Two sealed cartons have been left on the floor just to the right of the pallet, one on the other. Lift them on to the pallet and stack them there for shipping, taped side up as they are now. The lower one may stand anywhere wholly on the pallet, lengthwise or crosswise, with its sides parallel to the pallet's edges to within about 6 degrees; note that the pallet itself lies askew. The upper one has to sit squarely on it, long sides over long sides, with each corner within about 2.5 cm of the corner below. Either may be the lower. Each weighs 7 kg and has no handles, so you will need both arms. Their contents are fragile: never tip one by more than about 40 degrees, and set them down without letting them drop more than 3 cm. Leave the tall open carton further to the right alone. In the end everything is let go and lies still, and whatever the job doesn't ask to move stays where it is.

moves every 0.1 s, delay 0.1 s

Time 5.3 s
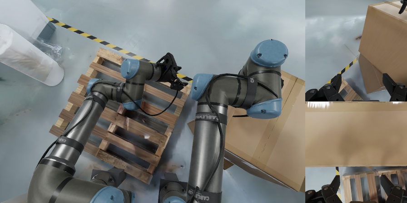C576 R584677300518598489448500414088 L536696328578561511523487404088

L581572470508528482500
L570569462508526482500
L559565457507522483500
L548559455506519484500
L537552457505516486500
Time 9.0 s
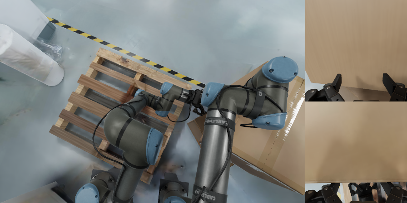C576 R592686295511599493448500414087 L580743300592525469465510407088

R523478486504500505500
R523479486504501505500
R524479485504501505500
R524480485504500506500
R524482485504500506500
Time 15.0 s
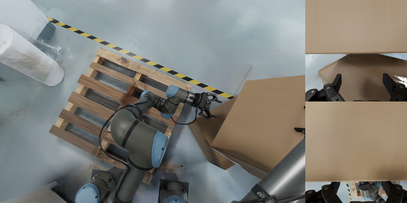C576 R628660273476596514448500414088 L589742295592525469466510407088

L514502490500501500500
L514502490
L514502490
L513501490
L513501491
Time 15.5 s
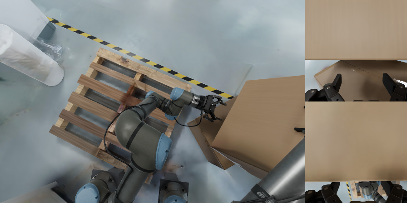C576 R628660273476596514448500414088 L595742291591525468465510407088

L512502492
L511502492
L510502492
L509502493
L508502494
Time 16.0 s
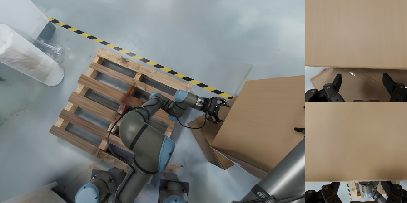C576 R628660273476596514448500414088 L600742288591525468465510407088

L507502495
L507502495
L505502496
L506493494500501499500
L508483493
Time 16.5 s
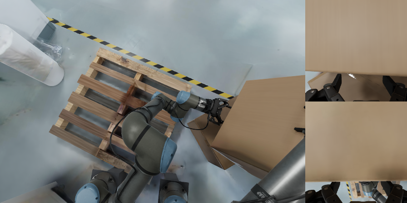C576 R628660273476596514448500414088 L603741286591525468465510407088

L507484494
L504490497
L502496499
L501497499
L501498499
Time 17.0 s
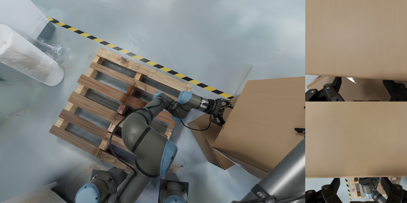C576 R628660273477596514448500415088 L604738285591525468464510407088

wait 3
R507482494
R515464489
R521451486
R521452487
R513470492
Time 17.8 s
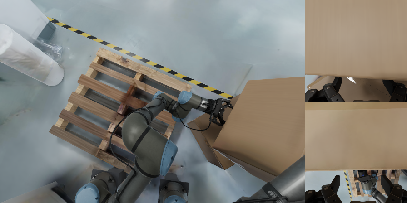C576 R634648269477596514448500415088 L604738285591524468464511407088

R506487496
hold
hold
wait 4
R509505498502500501500
R536519491506501503500
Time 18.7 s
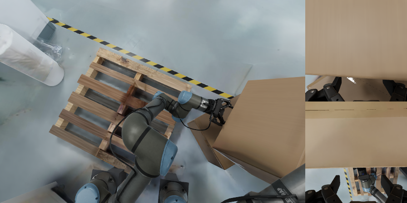C576 R636643268477596514448500415088 L604738285591524468464511407088

R572540478513503506500
R604559458520505507500
R621571434526507506500
R580548451518505503500
R576549439518506500500
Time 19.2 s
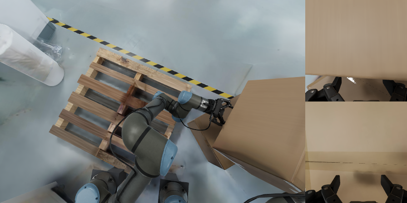C576 R674664251471587540442517420088 L604738285591524468464511407088

R575551426519507497500
R565545433516507498500
R545534445512506497500
R529523462508504498500
R524520467506503498500
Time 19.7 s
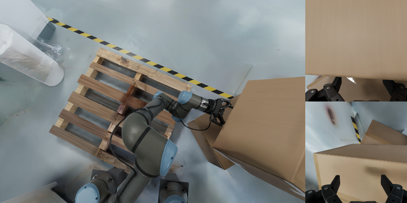C576 R701681225478575562436536432088 L604738285591524468464511407088

R506505493
hold
hold
R500502501
R500502501
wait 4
R499506502501499501500
R498511504502499502500
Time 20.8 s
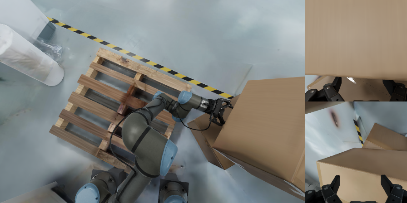C576 R705684220479574564435539435088 L604738285591524468464511407088

R497515505503498502500
R498515505503498502500
R498515505503498502500
R498515506503498503500
R498514505503498503500
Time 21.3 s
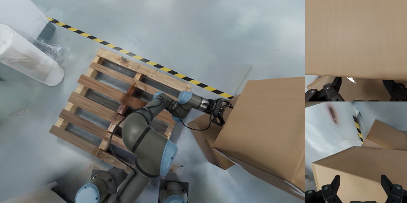C576 R704691223475570567436539434088 L604738285591524468464511407088

R498514506503498504500
R497512507503498504500
R496511509503497504500
R495511509503497504500
R496511509502497503500
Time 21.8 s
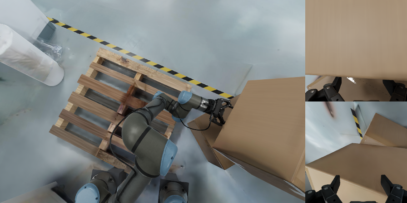C576 R703698226468565569436538434088 L604738285591524468464511407088

R496510508502498503500
R497509507502498503500
R497508506502498503500
R499504504
R498503503501499502500
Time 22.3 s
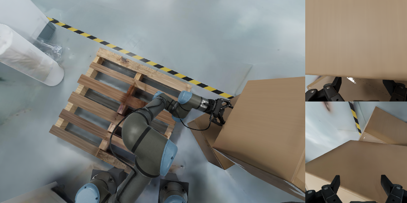C576 R701702229462561569436537433088 L604738285591524468464511407088

R497503503501499502500
R496505504502498503500
R496504505502498502500
R497503504
R497503504501499501500
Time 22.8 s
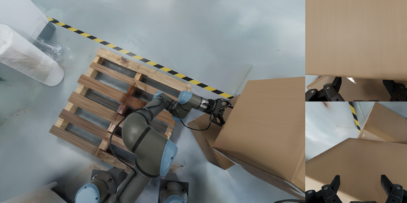C576 R699704230458559570436536432088 L604738285591524468464511407088

R497501503501499502500
R497500503
R498502502501499501500
R498502502
R499500502501499501500
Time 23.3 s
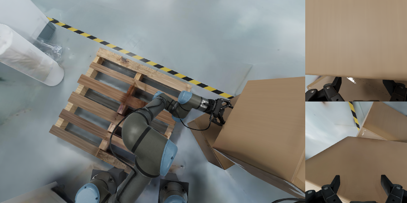C576 R698706232456557570436535431088 L604738285591524468464511407088

R498501502
R499500502501499501500
R498501502
R499499502
R499501502501499501500
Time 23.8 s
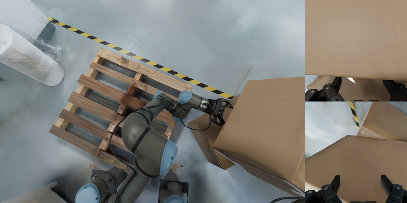C576 R697707233454555570437535431088 L604738285591524468464511407088

R499499501
R499500501
R498501502500500501500
R498499502
R499498502501499501500
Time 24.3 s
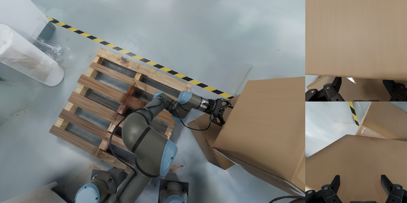C576 R697708233453554570437534431088 L604738285591524468464511407088

R499500501
hold
hold
R500498500
R500498500
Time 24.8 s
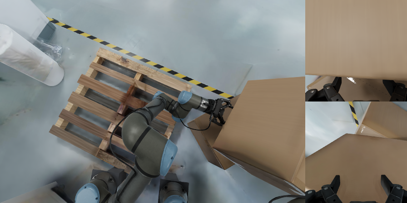C576 R696708234452553570437534430088 L604738285591524468464511407088

hold
R500498500
R500498500
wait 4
R499500498
R498500497499500501500
R497500496
R497500496498499501500
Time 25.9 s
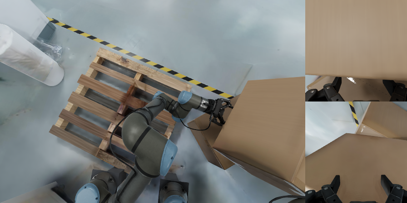C576 R696707233452553569437534430088 L604738285591524468464511407088

R498501496
R498501496
R498503497499500501500
R498502497
R499500498
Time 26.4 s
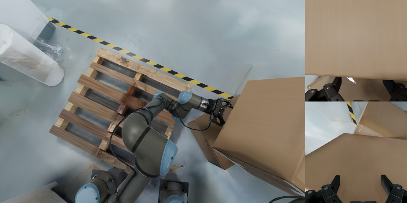C576 R695708232451554568437532429088 L604738285591524468464511407088

R499500499
R499500499
R498499500
hold
R499497501 L501496499
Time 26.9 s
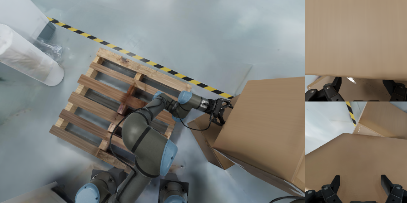C576 R694707232451554568437532429088 L604738285591524468464511407088

R500496502 L501494498501501499500
R500496501 L501494498
L501495498
L501496499
L501496499
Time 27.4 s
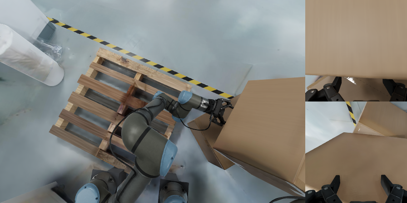C576 R694706232450554568437531429088 L605737285591524467464511407088

L501497499
L500498499
L500498499
L500498500
R500499501 L501496499
R500497501 L501495499501501499500
R500497501 L501495499
R500497502 L501495499
R500499502 L501495498
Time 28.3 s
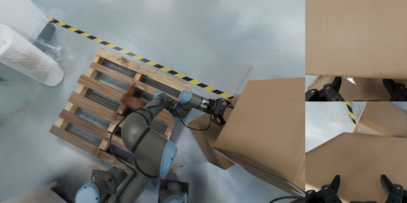C576 R694706232450554568437531429088 L605737285591524467464511408088

R500499502 L501495498
L501495498
L501495498
L501495498
L501495498
R499497502 L501493498
R498496504 L501490497
R497493504 L501488498
R497491504 L501486498
R495488505 L499484499501502498500
R494486505 L498483499
R491485507 L495482500501501498500
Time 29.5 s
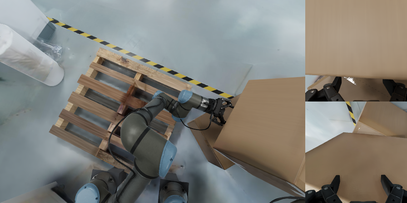C576 R693704232450554568437531429088 L604735285591525467463511408088

R489487508 L493484500
R485488510 L490485503
R485489511 L489486503
R485489510 L487477504502502497500
R485489510 L488483503
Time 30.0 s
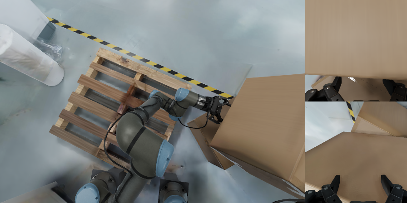C576 R688701234450555567437531429088 L599733287591525467464511407088

R484490511 L488487503
R483490511 L487488503
R484491511 L488489503
R483492511 L487489503
R483493511 L487491503
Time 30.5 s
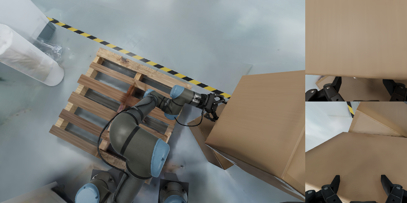C576 R681699237451555568437531429088 L593731290591524467463512408088

R483493510 L487491504
R484493510 L487490504
R484494511 L487490504
R483493511 L486490504
R483493511 L487491504
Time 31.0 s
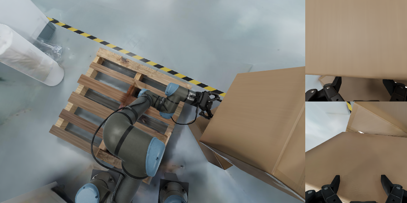C576 R674698239450555567437531429088 L586731293591524467463512408088

R487493509 L491491502
R488494509 L491491503
R486494509 L490491503
R483494510 L487492505
R483494510 L487492505500500498500
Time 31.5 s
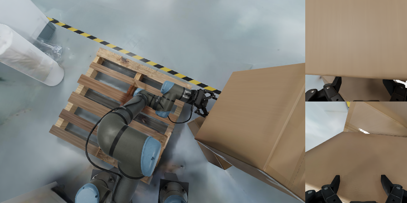C576 R668698242451555567437531429088 L580730296591525467463512408088

R483495510 L487492505
R483494510 L487492506
R484494510 L487492505
R484494511 L487492506
R487495509 L491492504
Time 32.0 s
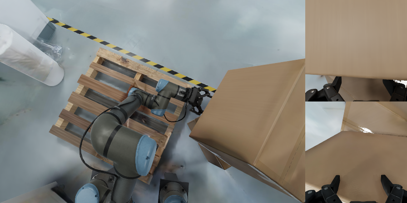C576 R661697245450555567437531429088 L573731299591524467464511408088

R487495509 L491492504
R486495509 L490492504
R483495511 L487492506
R483495511 L488492506
R483495510 L488493506
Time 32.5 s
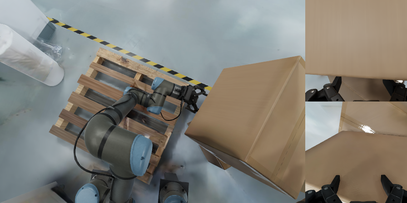C576 R655697247451555567437531429088 L567731302591524467463511408088

R483494510 L488493506
R483494510 L487492506
R484494510 L487492507
R488495509 L491492505
R488495509 L492493505
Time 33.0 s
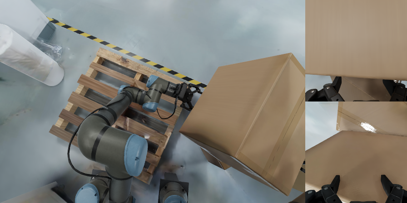C576 R648697250450555567437531429088 L561731305591524467463511408088

R486495509 L491493506
R482494510 L488494507
R483495510 L488494507
R483495510 L488493508
R483495510 L488493508501499499500
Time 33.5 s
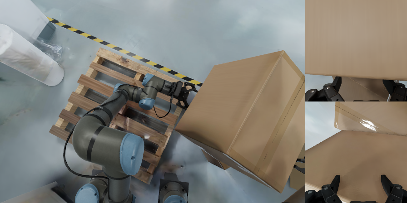C576 R642696252451555567437531429088 L556732307591524466463511408088

R483494510 L487493508
R483495510 L487494507
R487495508 L491494506
R487495508 L492494506
R486495509502500500500 L490494507
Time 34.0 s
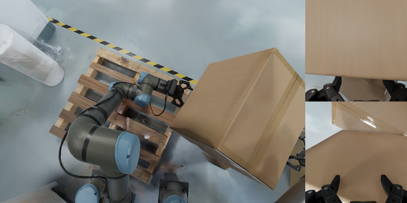C576 R635696255451555567437531429088 L549732310591524467464511407088

R483495510 L487494508
R483494510 L487494508
R484494509 L488495508
R483494510 L487495508
R483495510 L488495508
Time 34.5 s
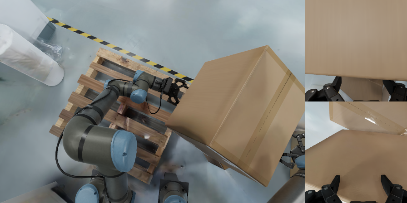C576 R629695258451555568437531429088 L542732313591524467464512408088

R483495510 L487495508
R487495508 L492495507
R487495508 L491495507
R486495508 L490495507
R483495510 L487496508
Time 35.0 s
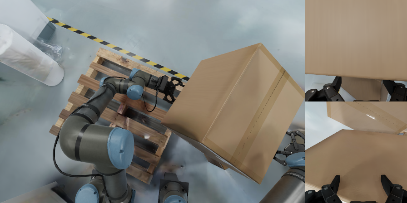C576 R623695260451555568437531429088 L536732316591524467464512408088

R483495510 L488496508500500500500
R483495510 L488496508
R482495509 L487497508
R483494509 L487497507
R483494509 L488498507
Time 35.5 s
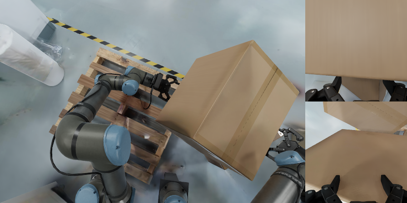C576 R616695263451555568437531429088 L530731319591524467463512408088

R487495508 L491498506
R486495508 L491499506
R485495508 L490498506
R482495509 L487499507
R483495509 L487499508
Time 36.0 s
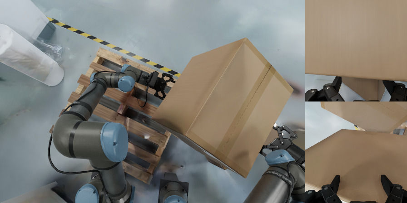C576 R609694265451555568437531429088 L524731321591524467463512408088

R483495510 L487499508
R483494510 L488499508
R482495510 L487499507
R482495509 L487499507
R486495507 L491499505
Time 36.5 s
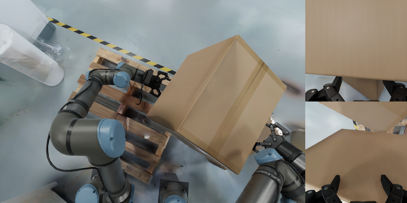C576 R603694268451555568437531429088 L517732325591524467463512408088

R486494507 L491499505
R485495508 L490499506
R482495509 L487499507
R482495509 L488499507
R482494509 L487499507
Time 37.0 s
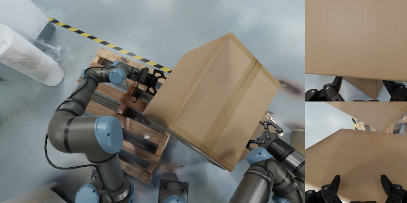C576 R596693271451555568437531429088 L511732327591524467463512408088

R482495509 L487499507
R483495508 L487499507
R483496508 L487500506
R486496507 L491500505
R486497507 L491501505
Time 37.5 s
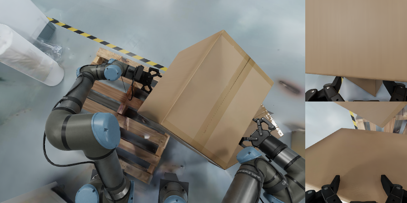C576 R590693273451555568437531429088 L505732330591524467463512408088

R485497507502499500500 L490501505
R482497508 L487502506
R483498508 L487502506
R482497508 L487502507
R482498508 L487502507
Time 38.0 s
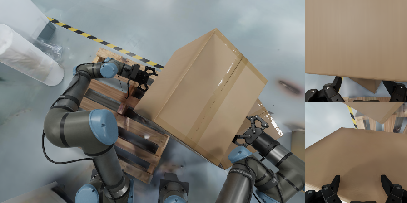C576 R583693276451554568437532429088 L499733333591524467463512408088

R482497508 L487502507
R483498508 L487502506
R486498507 L491501504
R487501507 L492504504
R487504507 L492507504
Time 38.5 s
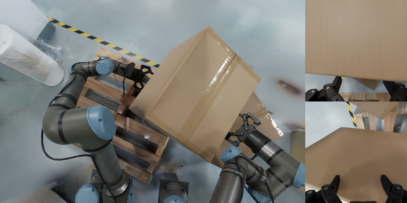C576 R577694279451554568437532429088 L493734336591524467463513408088

R484506507 L490510504
R485506507 L490509504
R485506506 L490509504
R485506506 L490509505
R485506506 L490509505
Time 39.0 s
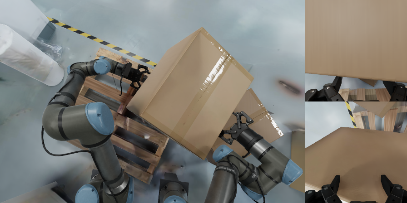C576 R571698281451554568437532429088 L488739338591524467463513408088

R485506507 L490509505
R488504505 L493506503
R489505505 L494508502
R489506505 L494509502
R488509506501498500500 L492512502498499500500
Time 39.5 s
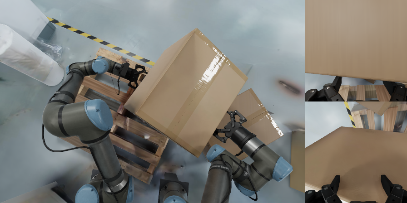C576 R567702283451554568437532429088 L483743340591524467464513408088

R488509506 L492512503
R488509506 L493512503
R488509505 L493513503
R488508505 L493512502
R488509505 L492512502
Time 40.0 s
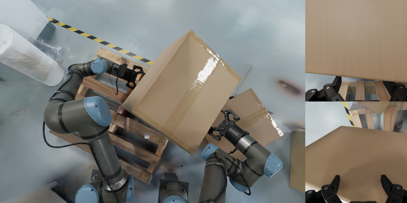C576 R562707285450554568437532429088 L479749342591524468464512407088

R490506505 L494509502
R491506505 L494509502
R490506506501498500500 L493509502
R488509507 L491511502498499500500
R488510508 L491512501
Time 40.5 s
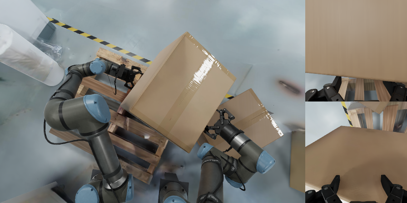C576 R559712287450555567438532428088 L475754344592524468464512407088

R488510508502498500500 L492512501499499500500
R488509507 L491512502
R488509507 L492511502499499500500
R487509507501498501500 L490513500
R490506505 L492511498497499499500
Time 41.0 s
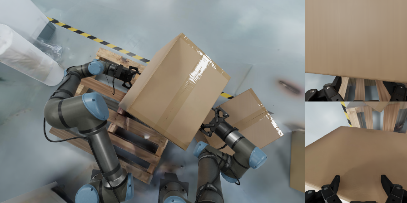C576 R555717289449554567439532428088 L470759346592526470466514407088

R490506505 L492512496495499498500
R490506505501498500500 L491513494494499498500
R488509507 L489514496495499499500
R488509507 L491510502
R488509507501498500500 L491510502499499500500
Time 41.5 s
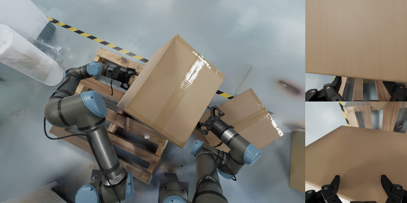C576 R551722292448554566440532427088 L466764346592525470467512406088

R488509507 L491511501
R488509507 L491511501
R487509507501498500500 L491511502498499499500
R490506505 L494508500
R490506505 L494508500
